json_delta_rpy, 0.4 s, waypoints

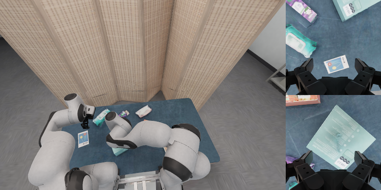R 283 157 194, 1 0 -100, -90 43 -1, 85. L 357 380 296, -1 1 -100, -100 2 1, 85. Camera -78 -17 1147, 63 -4 -77, -6 -100 1

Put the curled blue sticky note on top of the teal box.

{"right": {"position": {"x": -8.7, "y": -5.2, "z": 32.9}, "rotation": {"roll": 0.0, "pitch": 0.8, "yaw": 0.5}}}
